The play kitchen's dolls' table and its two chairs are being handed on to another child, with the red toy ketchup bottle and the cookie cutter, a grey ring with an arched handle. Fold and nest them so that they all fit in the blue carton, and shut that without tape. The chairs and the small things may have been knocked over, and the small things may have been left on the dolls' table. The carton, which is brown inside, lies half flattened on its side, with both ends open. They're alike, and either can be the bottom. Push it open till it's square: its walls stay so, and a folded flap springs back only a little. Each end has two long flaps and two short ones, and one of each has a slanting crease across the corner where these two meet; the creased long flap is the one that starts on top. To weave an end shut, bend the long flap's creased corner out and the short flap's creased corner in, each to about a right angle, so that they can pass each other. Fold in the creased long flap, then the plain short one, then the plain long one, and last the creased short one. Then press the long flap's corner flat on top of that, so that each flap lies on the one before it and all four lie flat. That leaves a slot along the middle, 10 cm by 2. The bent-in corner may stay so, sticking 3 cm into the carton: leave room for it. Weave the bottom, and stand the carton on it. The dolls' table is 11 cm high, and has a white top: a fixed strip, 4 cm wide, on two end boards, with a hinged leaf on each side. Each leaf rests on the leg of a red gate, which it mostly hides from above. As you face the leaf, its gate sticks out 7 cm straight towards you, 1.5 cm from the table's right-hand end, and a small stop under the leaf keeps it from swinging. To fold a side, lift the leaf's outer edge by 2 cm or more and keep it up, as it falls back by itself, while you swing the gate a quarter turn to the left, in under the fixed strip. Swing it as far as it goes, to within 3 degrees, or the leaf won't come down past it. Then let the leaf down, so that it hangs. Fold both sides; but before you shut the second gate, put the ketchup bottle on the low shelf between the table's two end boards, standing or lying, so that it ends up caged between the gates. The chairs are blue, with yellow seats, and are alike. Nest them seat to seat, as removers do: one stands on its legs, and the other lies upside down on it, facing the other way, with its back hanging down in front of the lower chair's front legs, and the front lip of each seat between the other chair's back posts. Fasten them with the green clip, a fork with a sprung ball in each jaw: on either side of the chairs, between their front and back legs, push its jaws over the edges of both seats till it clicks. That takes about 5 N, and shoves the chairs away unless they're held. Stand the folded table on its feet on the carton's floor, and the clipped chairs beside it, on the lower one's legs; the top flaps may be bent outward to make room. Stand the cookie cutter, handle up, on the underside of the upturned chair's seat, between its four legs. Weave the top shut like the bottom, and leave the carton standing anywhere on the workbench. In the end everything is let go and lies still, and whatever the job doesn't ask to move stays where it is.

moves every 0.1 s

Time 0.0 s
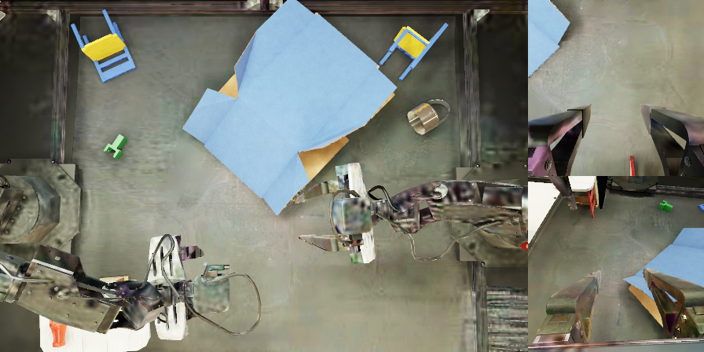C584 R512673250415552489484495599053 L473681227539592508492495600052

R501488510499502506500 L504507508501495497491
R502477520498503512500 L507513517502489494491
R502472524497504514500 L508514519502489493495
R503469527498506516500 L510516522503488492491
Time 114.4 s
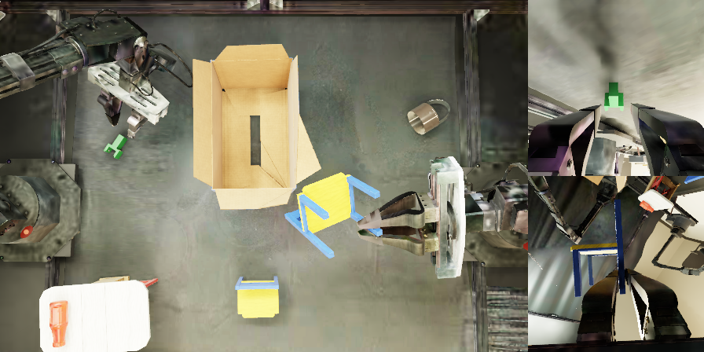C584 R528629247402519491517551415007 L428701294469583453417500555031

R484500473491495499494
R481500464490493499494
R486499473493495499494
R486498475492496499494
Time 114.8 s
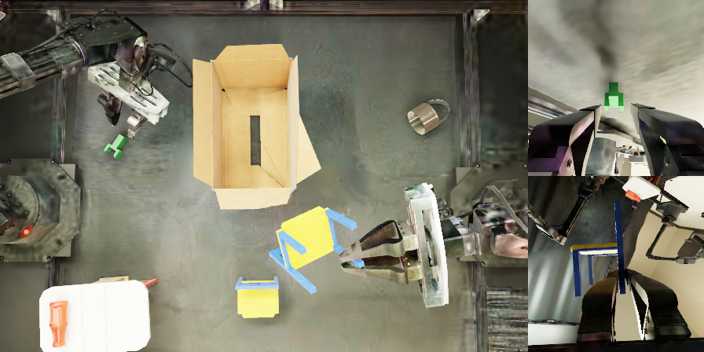C584 R522630236403519483524542412007 L428701294469583453417500555031

R484498472491497499494
R481499465490496498494
R488498474493497499494
R487497475492498499494
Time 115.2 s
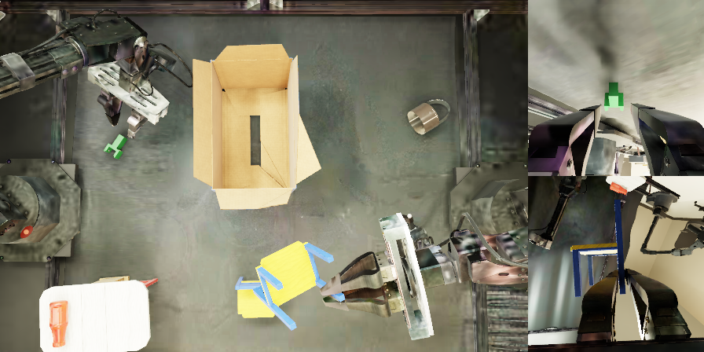C584 R516630226405520477529533410007 L428701294469583453417500555031

R484497472490498499494
R481498466489498498494
R488497475493498499494
R488502477493500499494
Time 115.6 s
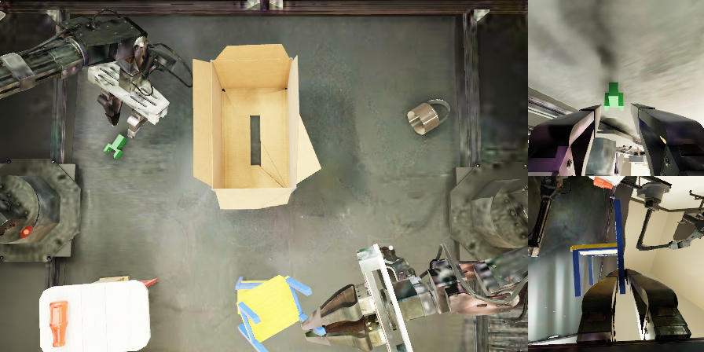C584 R510631215406521473532523408007 L428701294469583453417500555031

R486506474491501497494
R484510468490501496494
R489505477492501498494
R492514484493503496494
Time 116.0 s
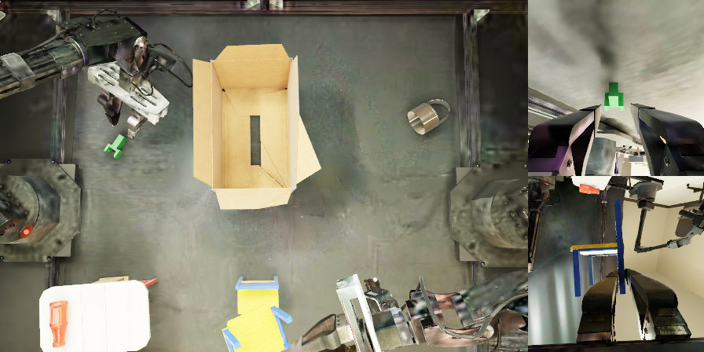C584 R505636205407523472531513406007 L428701294469583453417500555031

R493522488493505495494
R493530486493506493494
R496519490495504495494
R498521494496504494494
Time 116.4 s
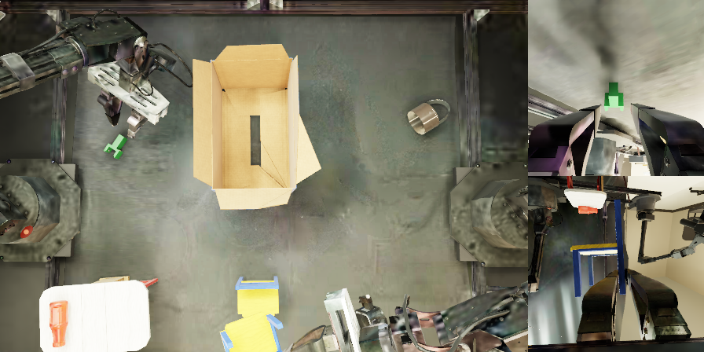C584 R503646201408530476527505404007 L428701294469583453417500555031

R498527497496506493494
R499534497497508491494
R500522497498506494494
R500522497498506494494
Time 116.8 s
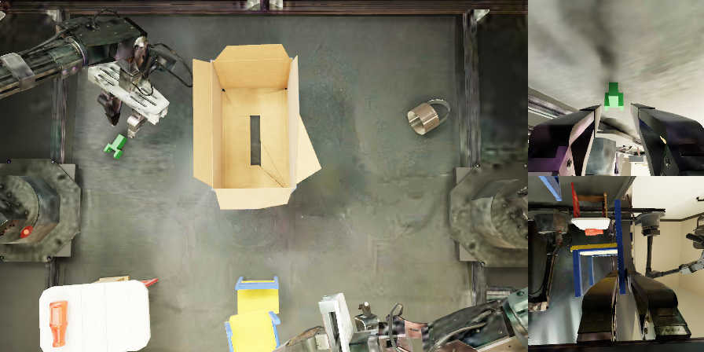C584 R502658199409539483519501402007 L428701294469583453417500555031

R499528497499507493494
R499535496499508491494
R500523497499506494494
R500521498499506495494
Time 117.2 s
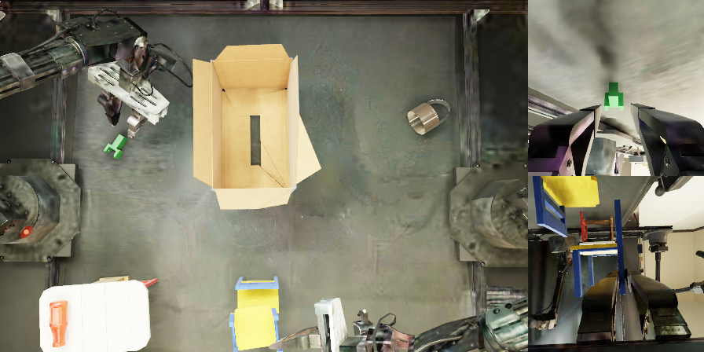C584 R501670198413547490511500401007 L428701294469583453417500555031

R500520499500506495494
R500521499500506495494
R500516499499505496494
R500511500499504498494
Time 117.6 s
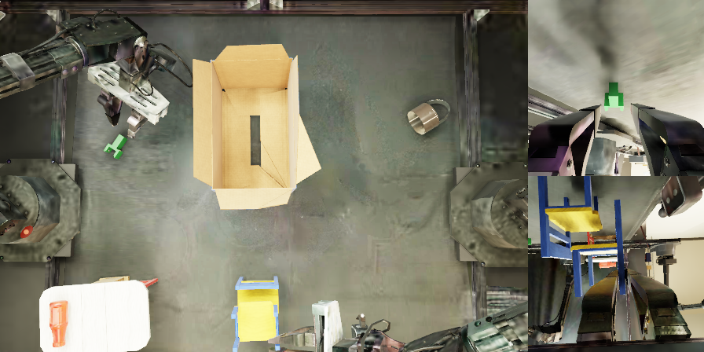C584 R501679198416553497504501400007 L428701294469583453417500555031

R501506501
R501504503
R501503503
R502504505
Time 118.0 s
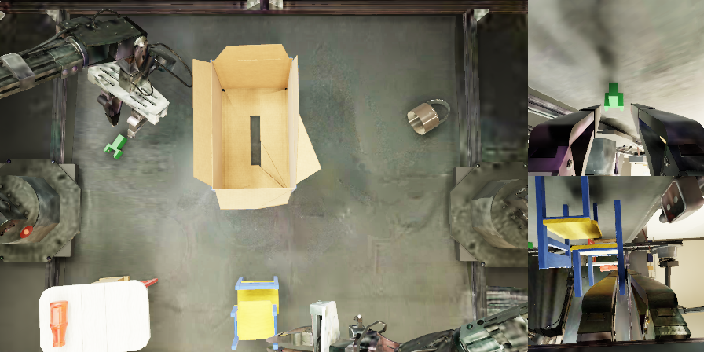C584 R500682197415553498503500400007 L428701294469583453417500555031

R503505507
R503506509
R503506509
R503503509
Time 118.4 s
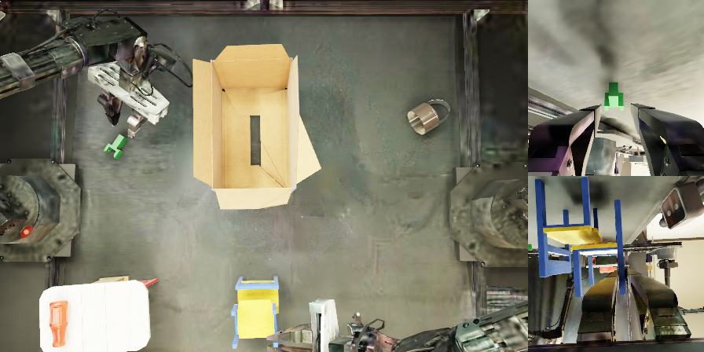C584 R500684197415553497503500400007 L428701294469583453417500555031

R503501508
R503499507
R504499507
R504498507
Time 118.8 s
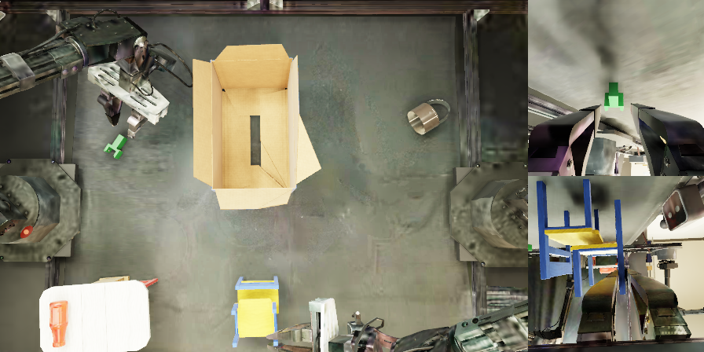C584 R500685198415553497504500400007 L428701294469583453417500555031

R503499507
R502496505
R501495503
R501496501
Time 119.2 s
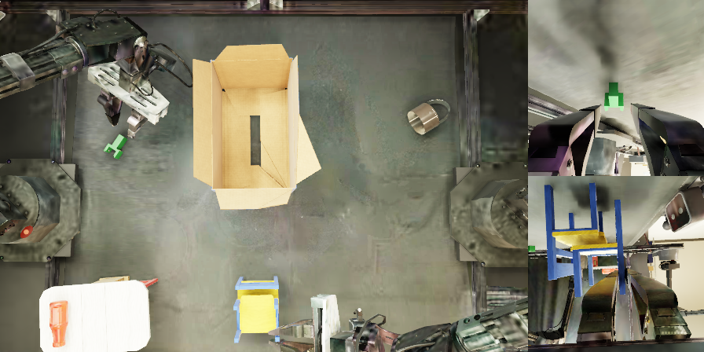C584 R501685199415553498503500400007 L428701294469583453417500555031

R500497501
hold
hold
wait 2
R500502502
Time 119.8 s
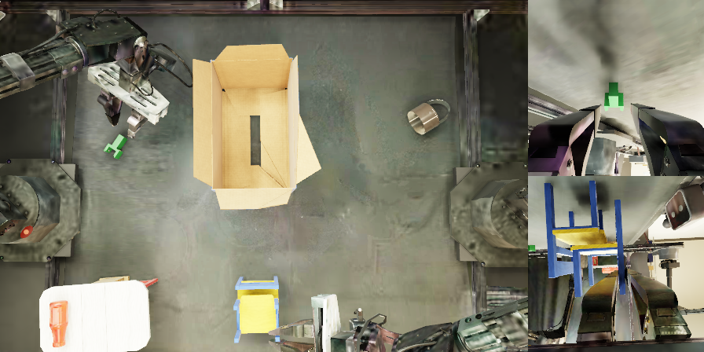C584 R501684200415553497503500400007 L428701294469583453417500555031

R500504504
R500505505500501499494
R500506505
R500508505
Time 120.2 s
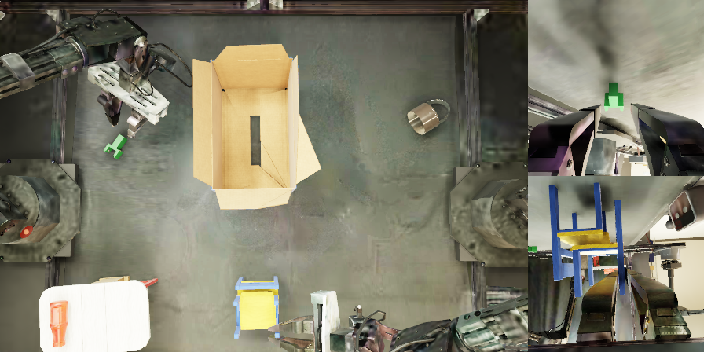C584 R501685201415553498502499400007 L428701294469583453417500555031

R501508505
R501508503
R501506501
R501506500
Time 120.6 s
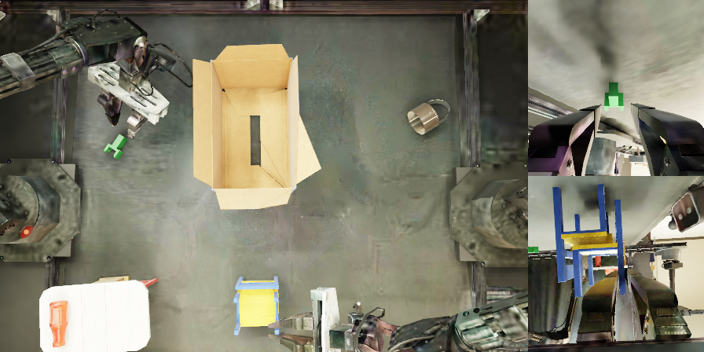C584 R501686202415553498502499400007 L428701294469583453417500555031

R501506500
R501506500
R500505500
R500503500
hold
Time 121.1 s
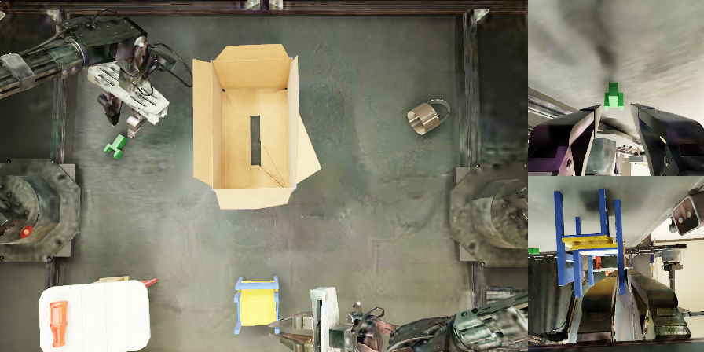C584 R501687202416554498502499400007 L428701294469583453417500555031

hold
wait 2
R500500500500502500494
hold
hold
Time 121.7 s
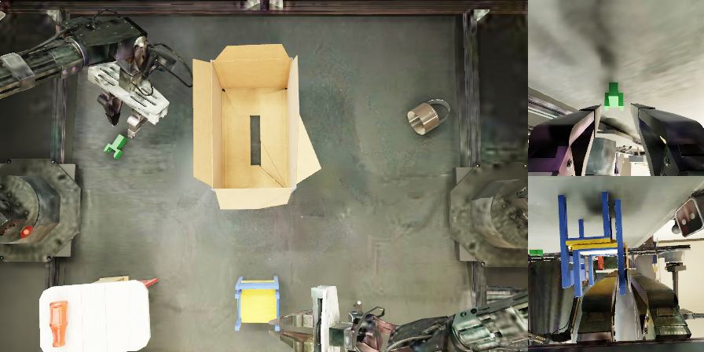C584 R501688203416554500500499400007 L428701294469583453417500555031

R500499497
R499499500
R499498502
R499499504
R500499506
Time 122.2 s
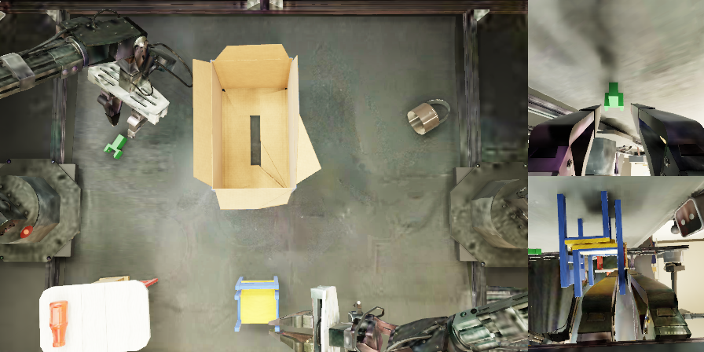C584 R501688203416554499501500400007 L428701294469583453417500555031

R500499508
R501500509
R501499507
R501501507
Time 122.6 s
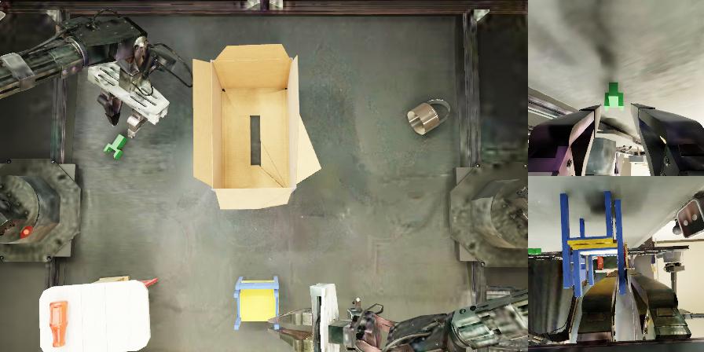C584 R501688204416554499502500400007 L428701294469583453417500555031

R501502506
R501500505
R501501506
R501501506
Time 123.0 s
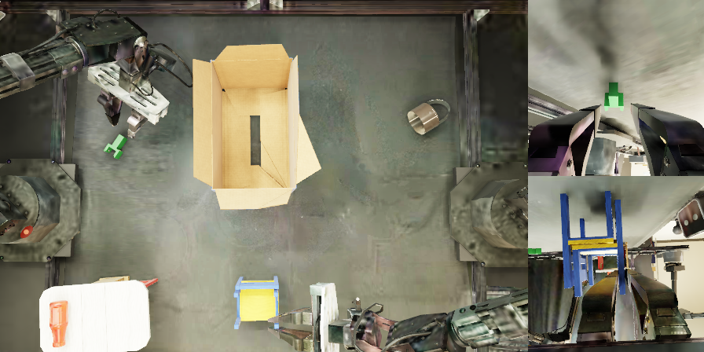C584 R501688204416554499502500400007 L428701294469583453417500555031

R501501505
R501500505
R501500504
R501501503
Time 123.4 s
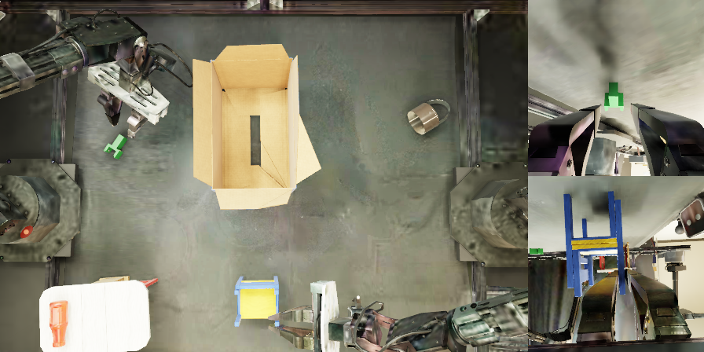C584 R501688205416554499501500400007 L428701294469583453417500555031

hold
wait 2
R500501501500500500518 L496510494500501500500
R500500499500500500518 L492519489500502500500
R500499499500500501513 L489524485
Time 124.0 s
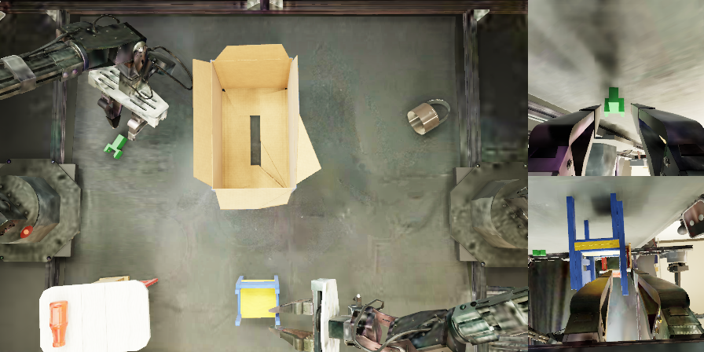C584 R501688206416554500500499400023 L427705293469584454417500555031

R500499497 L488524483
R512491497 L491516488
R523485497 L494508493
R523483495 L496503495
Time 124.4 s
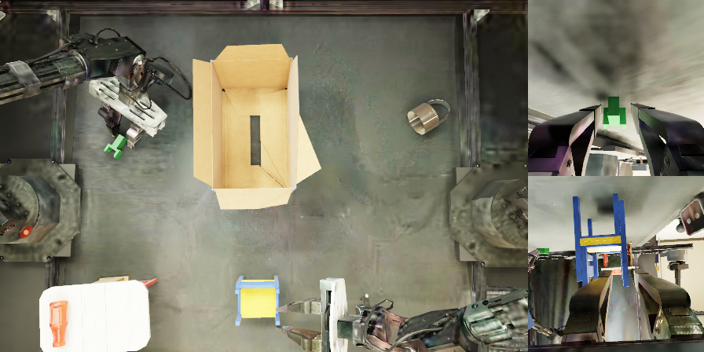C584 R505686206416554501499499400023 L425710291469584455417500556031

R522487494501491500500 L496503495
R521491495501485499500 L497502495
R516494497501487499500 L498502496
R512497498503485498500 L498501498
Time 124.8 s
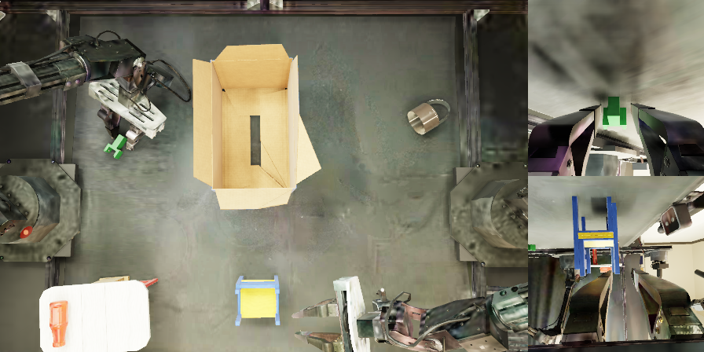C584 R512683205417555489514501401023 L425710290468583454417500556031

R512500497504482497500
R508500499503487498500
R508501499504488498505 L500500500500500500468
R509501497505487497505 L500500500500500500468
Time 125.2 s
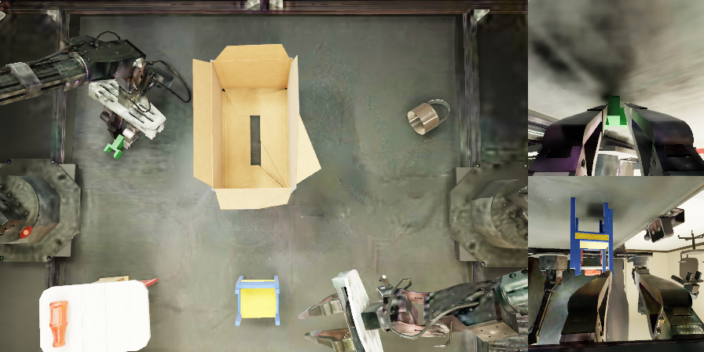C584 R515683204422558477531504405026 L424710289468583454417500556014

R509502497505486496500 L500500500500500500482
R508501499505487496500 L500500500500500500489
R508502498506486496500 L500500500500500500489
R508502498506486497500 L500500500500500500489
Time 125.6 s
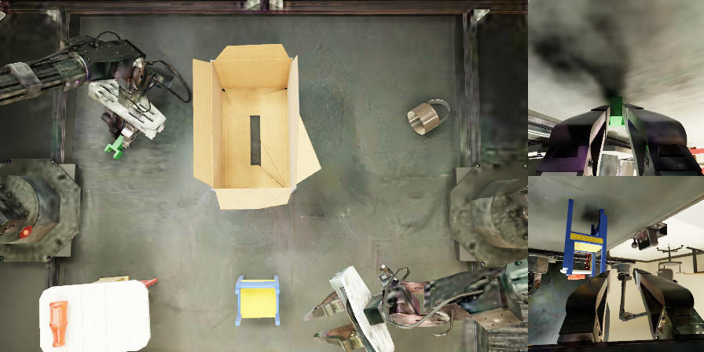C584 R519683204429563469547509412027 L424710289468583454417500556011

R505501499504491498500
R502500499502496499500
hold
hold
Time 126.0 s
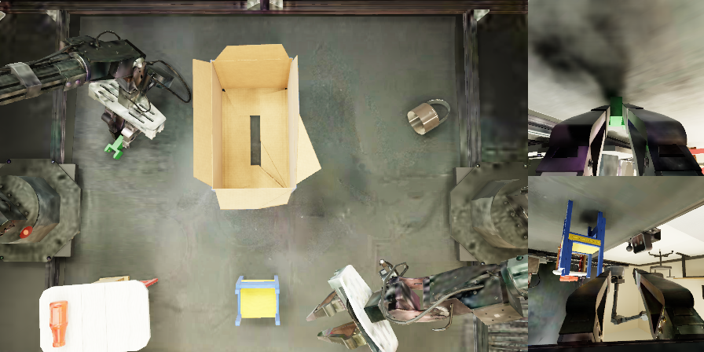C584 R520683204432565467551510415027 L424710289468583454417500556011

R503501498502494499500 L500485500
R507501497505488497500 L501470499501500499490
R506500498505487497500 L502465500
R505499499504487498500 L505462501505500496490
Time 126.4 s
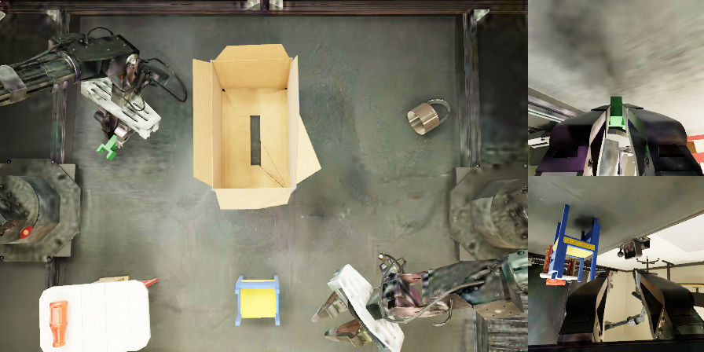C584 R523685203439569462562513423027 L423702288468583454418500557011

R503497497504487499500 L507459501507500495490
R503496497503488498500 L508456501509500493490
R501496496502491499500 L507466501507500495490
R501496497503491499505 L508465502507500495490
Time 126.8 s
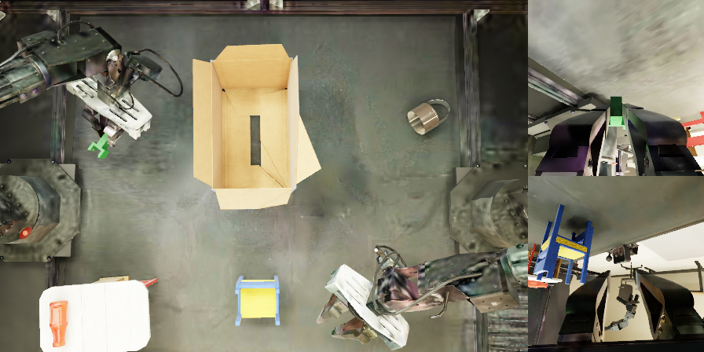C584 R525686203447573457573513433028 L425690287472587459418501558011

R501496497504489499505 L508461501507500494490
R502496497505488499500 L509455501508500493490
R500497498504491499500 L508465502507500494490
R501497498505491499500 L508465500507500494490
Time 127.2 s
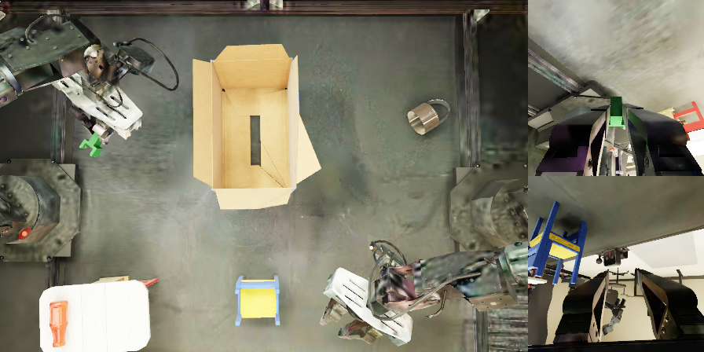C584 R528686203454577455581515443032 L426678286476591465419501559011

R501497498507490499500 L509461500508499493490
R502498498508489498500 L509455499509500493490
R500498498506492498500 L508464500507500494490
R500499498506492498500 L513468494508500493490
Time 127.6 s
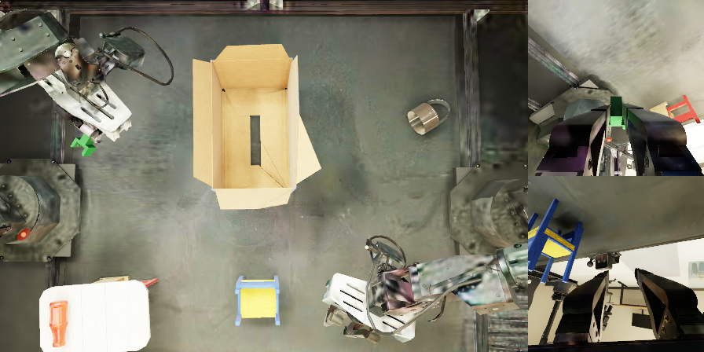C584 R529685203461582457587517454032 L428666285482594472419502559011

R500499498508491498500 L518467489509500492490
R502500497509490497500 L523463485510501491490
R501499496506492498500 L518472489508501493490
R501499495507492499500 L521481485507500493490
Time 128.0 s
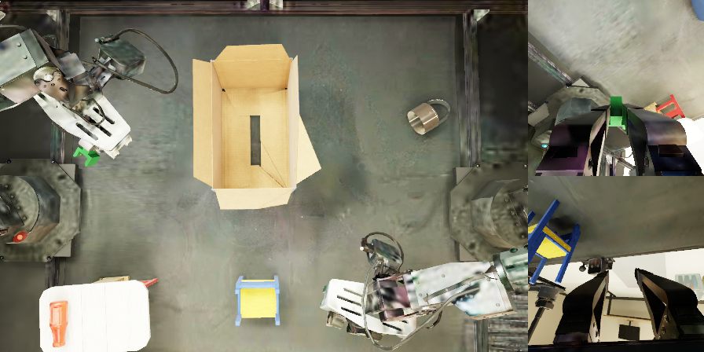C584 R531686204468586462592519465032 L434657279488597481420502561011

R501499495508491499500 L526486480508499492490
R502500495510490498500 L532487474509501491490
R501500495507492498500 L525489481507501493490
R501499495508492499505 L525492482506501493490
